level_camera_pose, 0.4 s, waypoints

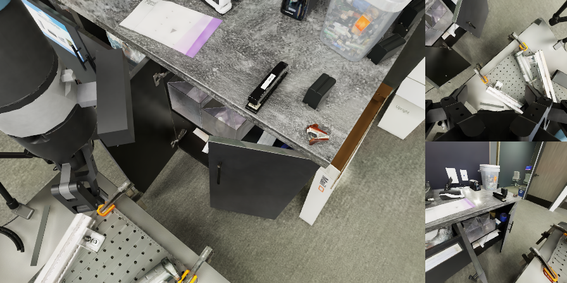R -152 385 151, 2 100 -1, 18 -1 -98, 85. Camera 713, 0 90 43, 100 0 0
R462596288502600499518499402085

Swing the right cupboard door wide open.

R489617313513599500510499401085
